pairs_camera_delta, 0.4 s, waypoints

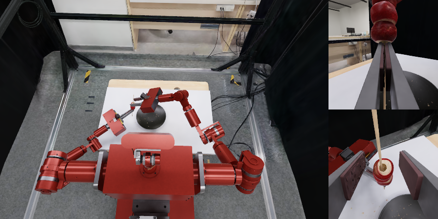R -185 -44 1201, -86 9 50, 29 -72 62, 41. L -208 7 1263, 82 -56 13, 56 72 -40, 1. Camera 1257, 2 -49 -87

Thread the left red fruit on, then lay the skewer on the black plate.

R: position x=+13 y=+5 z=-1 grip=+1 | L: position x=+0 y=+0 z=+0 rotation rx=+0.1 ry=+0.0 rz=+0.0 grip=-1
